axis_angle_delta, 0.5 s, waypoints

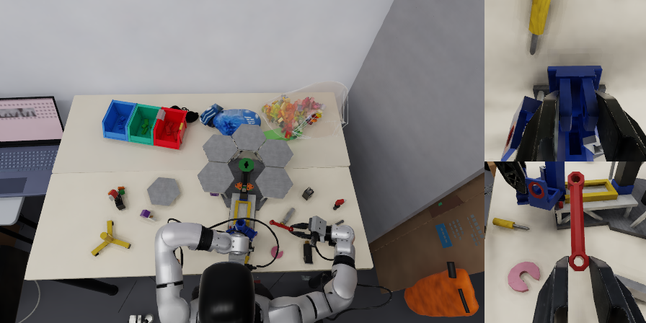R 267 -209 86, 21 92 -34, 97 -23 0, 15. L 226 -26 67, 24 -2 -97, 10 100 0, 24. Camera -16 -21 1102, 47 -2 -88, -1 -100 1

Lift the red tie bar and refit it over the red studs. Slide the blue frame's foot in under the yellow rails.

right position: 0.0 0.0 0.0; gripper: 0.0
left position: 0.8 -0.1 0.0; rotation: -0.82 0.33 0.47 0.3; gripper: 0.0
